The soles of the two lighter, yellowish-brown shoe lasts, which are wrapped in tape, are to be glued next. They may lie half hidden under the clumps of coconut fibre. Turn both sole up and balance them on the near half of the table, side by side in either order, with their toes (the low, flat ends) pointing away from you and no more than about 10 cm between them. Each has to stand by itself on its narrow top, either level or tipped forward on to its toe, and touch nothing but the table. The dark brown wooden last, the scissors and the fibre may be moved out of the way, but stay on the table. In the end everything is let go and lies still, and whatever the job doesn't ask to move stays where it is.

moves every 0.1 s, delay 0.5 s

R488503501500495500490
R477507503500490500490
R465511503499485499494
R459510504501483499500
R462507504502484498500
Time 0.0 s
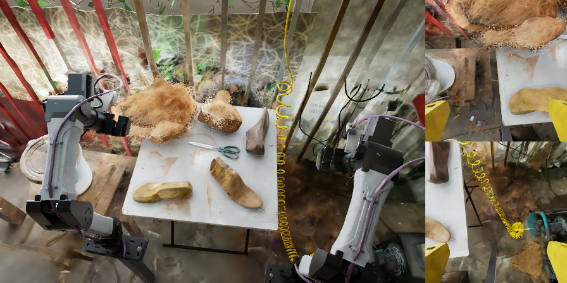C555 R597678356509588547598500481094 L422678391509589545598500481095

R463507505503484498500
R463508506502484498500
R465508506502485499500
R464508506502484499500
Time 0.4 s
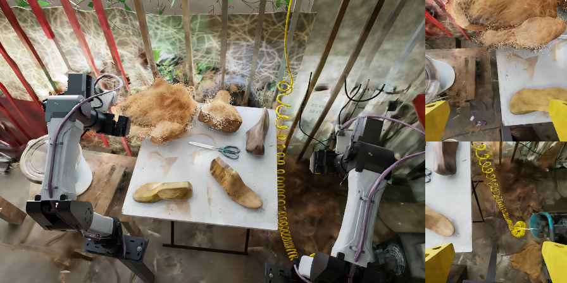C555 R589682357504589545600500492085 L422678391509589545598500481095

R462509506503484499500
R463508506503484499500
R462508506503484499500
R462508508503484499500
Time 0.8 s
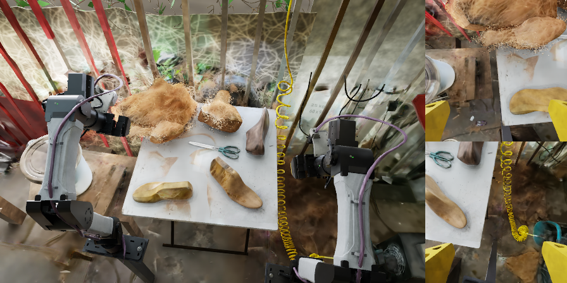C555 R576685358495589545599499511085 L422678391509589545598500481095

R463509508502484499500
R462512509501484499500
R460514509501483499500
R461513508501483499500
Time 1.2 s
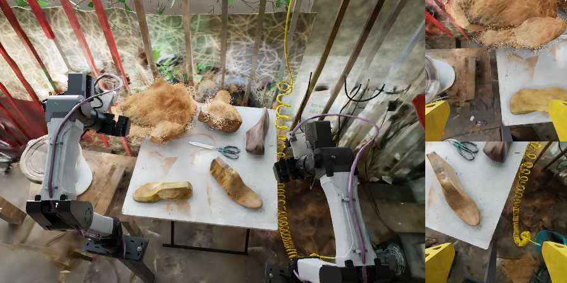C555 R563689359488590543596499530085 L422678391509589545598500481095

R460513508501482499500
R459513508501482500500
R460512507501482500500
R458511507501481501500
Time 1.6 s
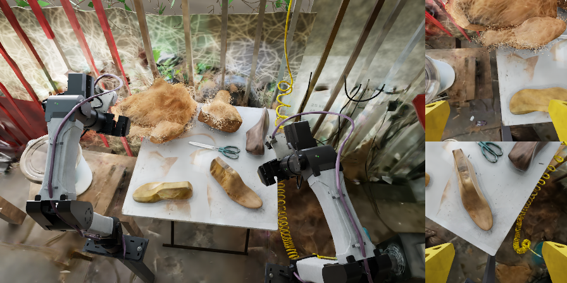C555 R551692360481589540589498546085 L422678391509589545598500481095

R456511507501480501500
R456509507501481501500
R454506508502480502500
R453504508502480503500
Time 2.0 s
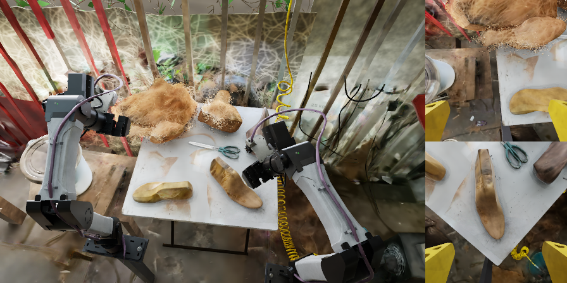C555 R538696362476590536579497561085 L422678391509589545598500481095

R455503507502481503500
R454505506502480503500
R453506506501479503500
R455505505501480503500
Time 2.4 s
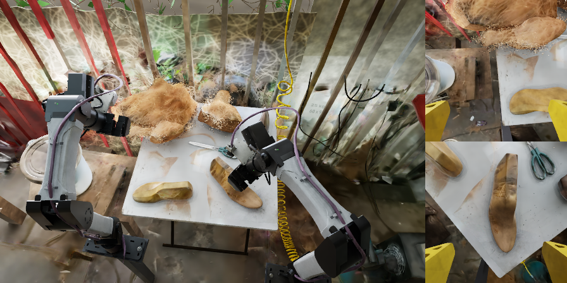C555 R526702363472592528567498574085 L422678391509589545598500481095

R453506505501479503500
R453507504501479502500
R455507503500480502500
R454509502500479502500
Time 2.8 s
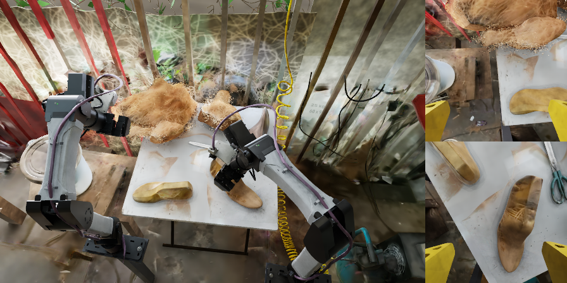C555 R514706365467592522552498585085 L422678391509589545598500481095

R455511500499479502500
R459510498498480501500
R461516496497480500500
R465519494497482500500
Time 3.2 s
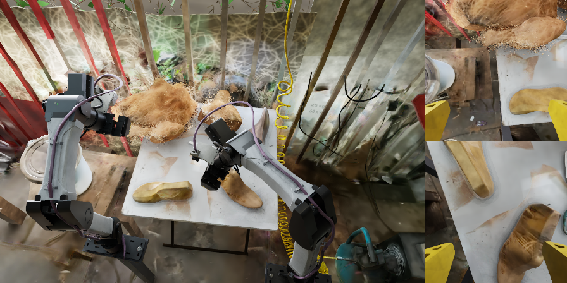C555 R500709367463592516535498594085 L422678391509589545598500481095

R473518493497485500500
R478519492497487500500
R481517493497489500500
R482516494497491501500
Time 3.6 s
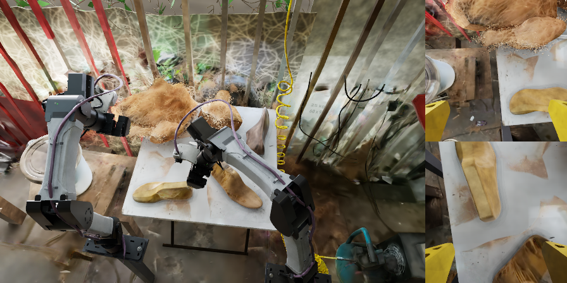C555 R487712370460591510518497598085 L422678391509589545598500481094

R483515493497492501500
R487512493498493501500
R487508495498494502500
R487506496499494502500
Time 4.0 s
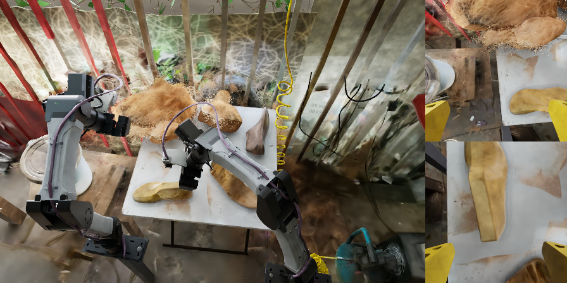C555 R479718370460592504505497600085 L422678391509589545598500481094

R486508497499495502500
R486509496498495502500
R487510496498495502500
R487508496498495502500
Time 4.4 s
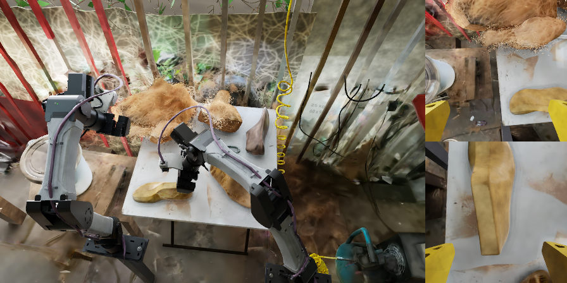C555 R476723369462592501500499600085 L422678391509589545598500481094

R489506496499495502500
R490503496499496502500
R492502496499496502500
R493502496498497502500
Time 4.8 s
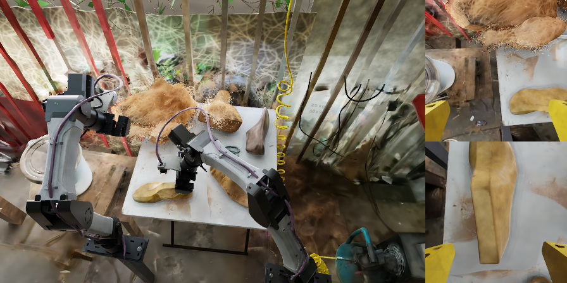C555 R474725369461592500498499600084 L422678391509589545598500481094

R493502496498497502500
R493502496498497502500
R494502496498498501500
R496502497
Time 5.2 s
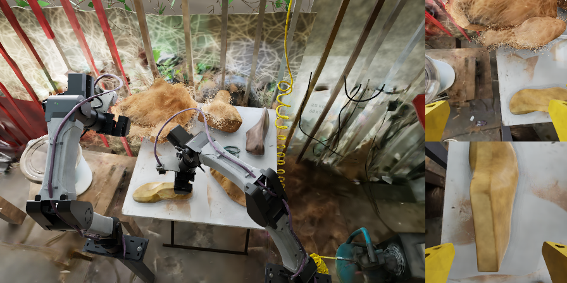C555 R473726369461592500496499600084 L422678391509589545598500481094

R498500498
hold
R502500499
R503501499
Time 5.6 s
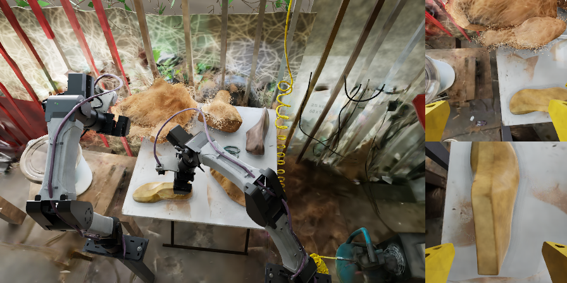C555 R472726369460592499495499600084 L422678391509589545598500481094

R503501499
R502501499
hold
hold
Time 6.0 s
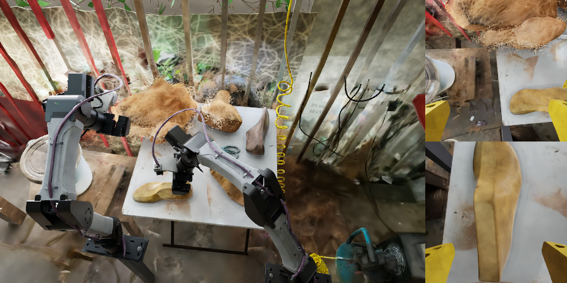C555 R470726369459591498493500600084 L422678391509589545598500481094

hold
hold
R497507500
R493514499
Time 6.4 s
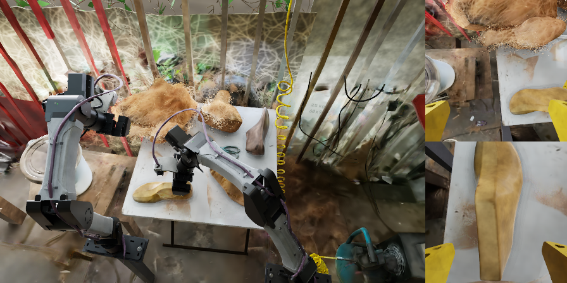C555 R471727368460592497493500600084 L422678391509589545598500481094

R488525497
R483536496
R483537496
R484533499
R489519503502502501500
R493509505502503502500
R497504505502503501460
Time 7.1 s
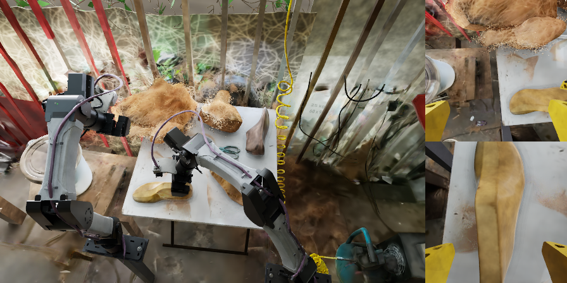C555 R469730367460592496492501600084 L422678391509589545598500481094

R499504504502502500460
R500504502501502500460
R500504501501502500460
R500504501501502500460
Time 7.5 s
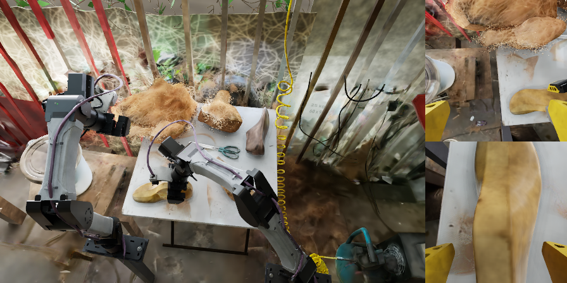C555 R465738366461592495491502600084 L422678391509589545598500481094

R500504501501501499460
R500494501498503501490
R500484501495505503490
R501472501491508507490
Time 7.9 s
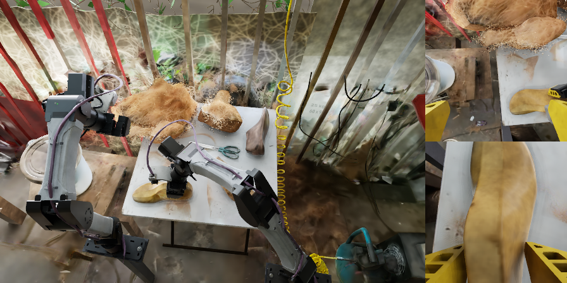C555 R464738366459591496492501600051 L422678391509589545598500481094

R501460500487511511490
R501455499484512516490
R501450500483514520490
R499446500483514524490
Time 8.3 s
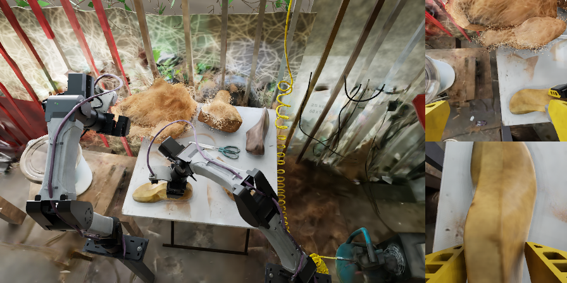C555 R464738366459591497494501600051 L422678391509589545598500481094

R498441499484514525490
R495437500485514527490
R491433501486514530490
R490429502487513531490
